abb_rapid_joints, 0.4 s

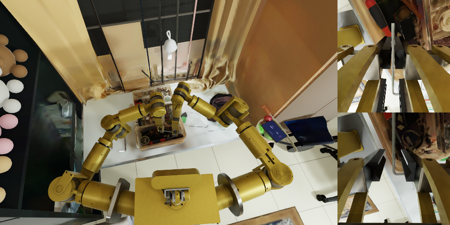R joints 0 100 34 -45 63 114 -14, 371 -43 188, 0 -1 -100, 98 -21 0, 26. L joints -7 103 -17 -52 -88 105 -160, 390 42 184, -2 -5 -100, 98 -20 -1, 4. Camera -119 30 1322, 49 -3 -87, -6 -100 0
T_ROB_R: MoveAbsJ [-0.1,100.0,33.8,-44.6,63.3,114.5,-13.7], vmax, fine, tool0;
T_ROB_R: g_MoveTo 26.3;
T_ROB_L: MoveAbsJ [-7.3,103.3,-17.0,-52.0,-87.6,105.0,-160.0], vmax, fine, tool0;
T_ROB_L: g_MoveTo 4.3;

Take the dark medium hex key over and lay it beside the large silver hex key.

T_ROB_R: MoveAbsJ [0.8,95.4,35.3,-49.3,65.4,115.2,-12.8], vmax, fine, tool0;
T_ROB_R: g_MoveTo 27.6;
T_ROB_L: MoveAbsJ [-7.0,100.6,-17.7,-55.6,-87.8,106.0,-158.9], vmax, fine, tool0;
T_ROB_L: g_MoveTo 0.0;
